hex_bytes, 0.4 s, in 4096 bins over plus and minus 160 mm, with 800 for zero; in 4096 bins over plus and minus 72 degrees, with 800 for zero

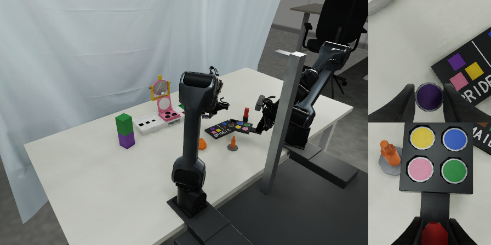R 315 624 920, -42 87 24, 44 -4 90, 20. L 99 609 999, -3 88 47, 100 2 2, 23. Camera 722, 0 54 84, 100 0 0

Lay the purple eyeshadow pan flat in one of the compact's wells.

7FA7FF8007FC8017FDEC6B753F8A858F584A654DFD
